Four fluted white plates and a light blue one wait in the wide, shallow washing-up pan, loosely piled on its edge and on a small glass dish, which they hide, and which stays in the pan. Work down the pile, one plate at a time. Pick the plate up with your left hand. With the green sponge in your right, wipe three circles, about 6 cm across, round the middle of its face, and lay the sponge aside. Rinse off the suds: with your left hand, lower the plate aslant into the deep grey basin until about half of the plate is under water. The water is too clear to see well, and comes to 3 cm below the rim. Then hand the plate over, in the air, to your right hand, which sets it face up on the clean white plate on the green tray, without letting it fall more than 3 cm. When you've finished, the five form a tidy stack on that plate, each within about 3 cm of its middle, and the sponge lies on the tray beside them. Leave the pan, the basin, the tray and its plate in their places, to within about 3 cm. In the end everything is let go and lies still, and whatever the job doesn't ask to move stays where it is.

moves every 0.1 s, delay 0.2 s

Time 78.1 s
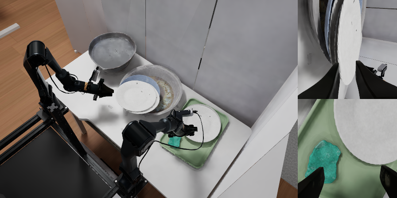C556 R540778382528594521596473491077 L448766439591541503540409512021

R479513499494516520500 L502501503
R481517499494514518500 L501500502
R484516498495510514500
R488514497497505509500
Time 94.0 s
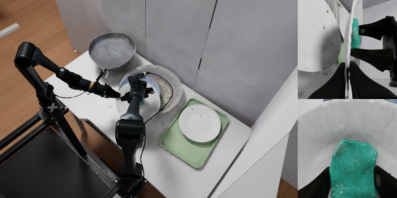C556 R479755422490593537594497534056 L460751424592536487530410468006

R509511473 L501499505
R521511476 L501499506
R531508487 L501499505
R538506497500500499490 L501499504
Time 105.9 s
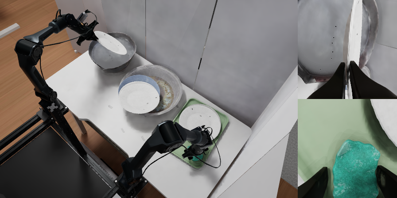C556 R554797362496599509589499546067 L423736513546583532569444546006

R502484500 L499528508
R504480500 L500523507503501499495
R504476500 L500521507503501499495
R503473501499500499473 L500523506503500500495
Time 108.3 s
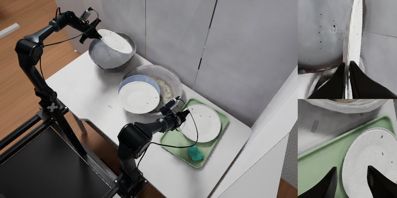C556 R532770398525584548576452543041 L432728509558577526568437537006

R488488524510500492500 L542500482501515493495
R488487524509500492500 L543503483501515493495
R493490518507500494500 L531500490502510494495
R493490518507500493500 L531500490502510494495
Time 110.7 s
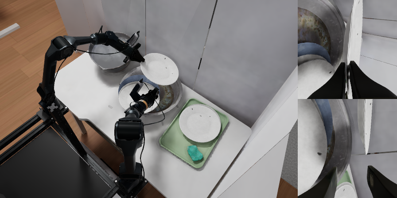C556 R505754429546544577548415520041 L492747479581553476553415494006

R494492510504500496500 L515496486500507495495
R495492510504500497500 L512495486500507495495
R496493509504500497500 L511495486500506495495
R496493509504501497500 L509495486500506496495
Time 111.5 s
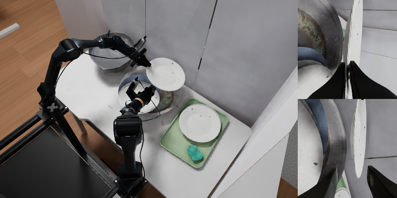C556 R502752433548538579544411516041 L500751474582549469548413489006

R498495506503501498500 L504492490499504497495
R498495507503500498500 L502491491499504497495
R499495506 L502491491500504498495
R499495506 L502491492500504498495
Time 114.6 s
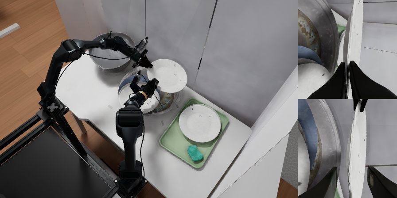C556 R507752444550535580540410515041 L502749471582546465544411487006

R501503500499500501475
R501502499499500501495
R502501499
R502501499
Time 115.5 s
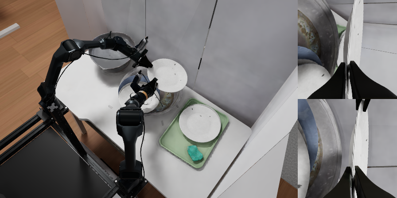C556 R507753445549536580541410515005 L502749471582546466544411487006

L500500500500500500526
L500500500500500500526
L500500500500500500517
R499497500
R499496501
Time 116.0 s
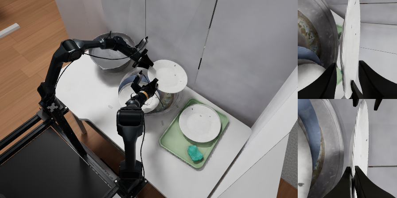C556 R507755445548538579542411517005 L502749471582545466544411487030

R500496501
R501496501
R500497501 L490496504
R500498501 L481491508
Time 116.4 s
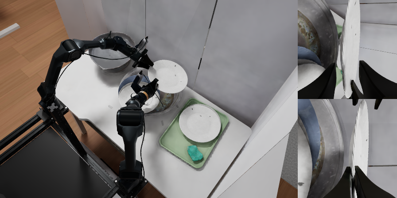C556 R508754445549537579542411516005 L502749471582545466544411487030

R508500493499503499496 L472485506502501502500
R516503486498506499496 L466482505504502503500
R526505477497509499496 L466481494508504505500
R532504471497512499496 L468482484510505507500
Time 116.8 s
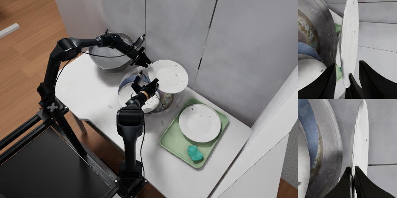C556 R509754444550537578541410516005 L497744472582545466543411486030

R534502470497513499496 L472484480511505508500
R534503469497513499496 L475486476512505508500
R534505469497513499496 L477488474512506509500
R534507468497513499496 L477489473512506509500
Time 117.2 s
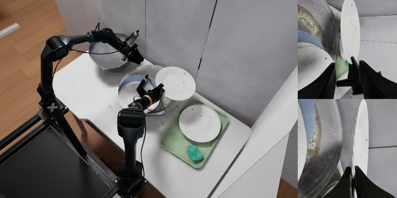C556 R519757434561540568542410515005 L487734467578554467546416471030

R523504477498509500496 L484495482508503507500
R523505477498509500496 L484495482509503506500
R525507474497510499496 L482494480510503507500
R529510470496512499496 L479491476512504507500
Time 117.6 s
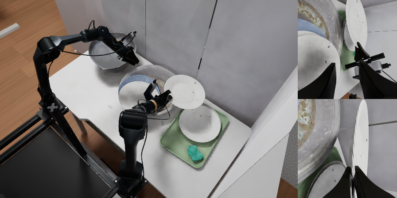C556 R527759426569542560543411513005 L482729460573561469547422459030

R523507477497510499496 L484494483509503506500
R523509476497510499496 L484495483509503506500
R524513473496511499496 L482494481511503506500
R527518469495512499496 L479490477513504506500
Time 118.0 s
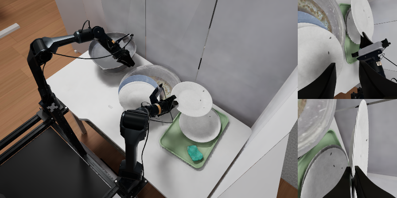C556 R535761418575543550543411511005 L476725452569567472548430448030

R521515476496509500496 L484494484509502505500
R517515480497508500496 L485496486509502505500
R514515483498507500496 L485497487509502505500
R514516483498507500496 L484496485509502505500
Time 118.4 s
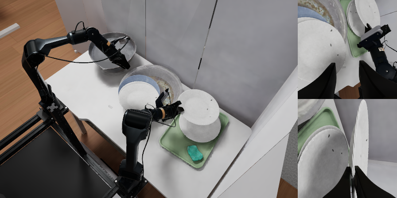C556 R542765410581543540543410511005 L471720445565573477547438437030

R513515484498507501496 L486496488508501504500
R510512487499505501496 L489498492507500503500
R506512491500503500496 L492500495506500503500
R504512494 L493501496505500503500
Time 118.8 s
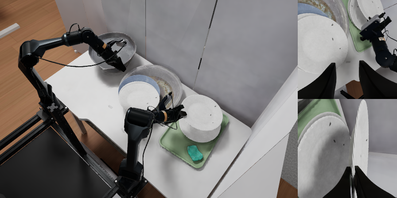C556 R545769405583544533543410510005 L467717439561577481546446430030

R503512496 L493501497504499503500
R502511497500501501496 L494500498504499502500
R502510497 L495499499504499501500
R502510497 L495499499504499501500
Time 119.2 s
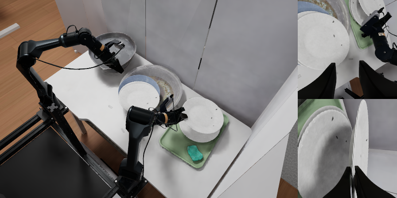C556 R547772404584544531543410509005 L464716436559579484546450426030

R502509498 L496500500504499502500
R502506498 L497502501503499502500
R501504498 L499502503
R501503498 L501500504
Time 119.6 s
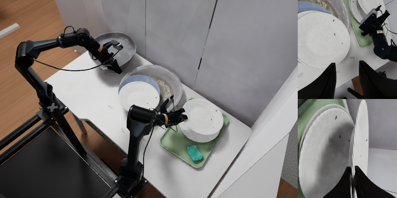C556 R547774403584544531544411509005 L463715434559580485545453424030

R501503498 L501500505
R501503498 L501500505
R501503498 L501500505
R501502498 L501500504
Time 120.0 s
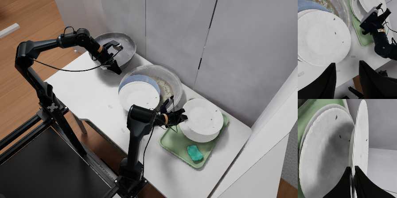C556 R547774403584544531544411509005 L462716434558580486545454424030

L501500503
L501500502
hold
hold
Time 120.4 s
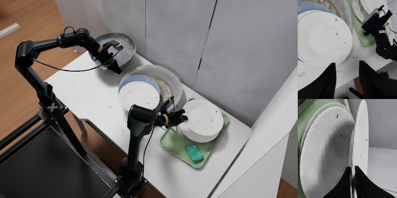C556 R547775403584545531544411509005 L462716435558581487546455424030

R499506500 L502503499498498498490
R498511501501501500496 L503505498497497497490
R498514501 L504510496494494496495
R498513501 L504513493492493495500
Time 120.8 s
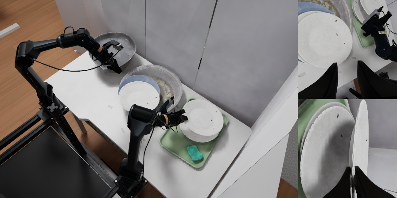C556 R547777403584544530544411509005 L463716435559580488547454425021

R499511502 L505516489490491494500
R499510502 L506517487489490493500
R499506502 L506518487488489492500
R499502502 L506518488488489492500
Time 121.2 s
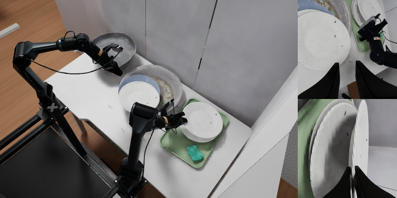C556 R547781402585545529544411508005 L464721434563576488550447432021

R499499502501499500518 L506518488488489492500
R499499501501500500518 L506517488488489492500
R499500501500500500513 L505517488488488492500
L504517489488488492500
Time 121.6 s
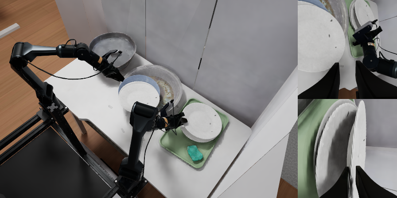C556 R547782402585544530544410508015 L465727431570570488554436445021

R491502497 L504517489488488492500
R484502494 L503517490489488492500
R478498490500500502540 L502517490489488492500
R475492487501501502540 L502517490489488493500
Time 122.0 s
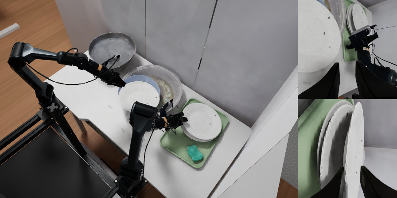C556 R546782403585544531543410508022 L467733427577563489555426460021

R481489483506505505540 L501517490489487493500
R488489478510508508520 L501518491489487493500
R496494475513511512507 L500521491489487494500
R500499474514512515500 L500522492490486495500
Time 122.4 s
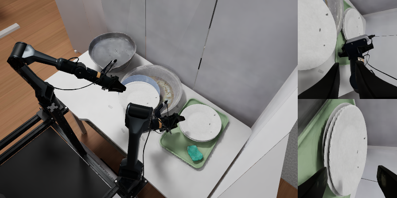C556 R539779399584544531545411505072 L467738423583555493552418476021

R503504475515512517500 L499521492490486495500
R505507474515513517500 L498521493490486495500
R506509476515513517500 L496522493490486495500
R506509478515512516500 L496522492491486495500
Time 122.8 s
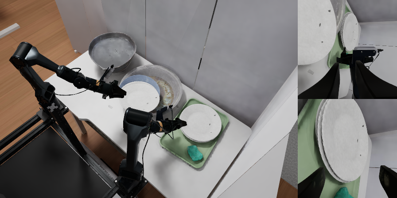C556 R540776392582550528555418484075 L467743420588548500548413493021

R506509479515512516500 L495521493491486496500
R506510480515512516500 L494521494491486496500
R505510481514512517500 L494521494491485496500
R505510481514512517500 L493522494492485495500
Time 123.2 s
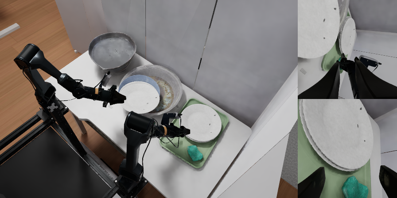C556 R543778384578557525562432461075 L467749416590543507542410509021

R504510481514513517500 L492522495492485495500
R504511481514513516500 L492523497492485495500
R504510483514513516500 L493524497493486496500
R504510483514513516500 L494525498493486496500
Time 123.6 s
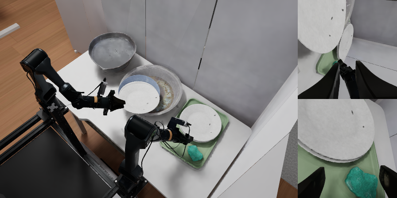C556 R546780378572565523564451441075 L466754412591538517534409524021

R503509484514513516500 L498524501495488496500
R503508485513514516500 L502522503496489496500
R504507486513514516500 L504519508498493497500
R505505488513514516500 L505517511499496499500
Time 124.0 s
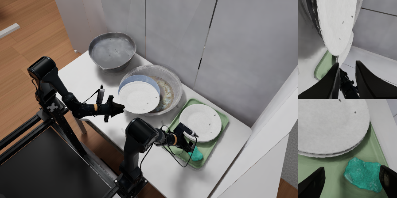C556 R548783372565572523558471424075 L465762411589536527526410535021

R506503489513515515500 L504511510
R506502490512515515500 L502505507
R506502490512515515500 L501502503
R505501490511516515500 L500502502
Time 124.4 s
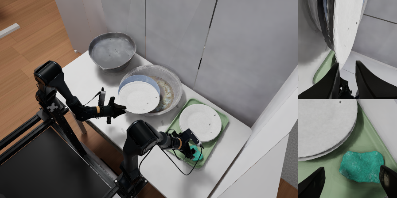C556 R550784367558579523546492412075 L466766413589535530523411539021

R504500491510516515500 L499502502
R504499491509516515500 L499502503
R504498492509518515500 L499502502
R503497493508518515500 L499501502
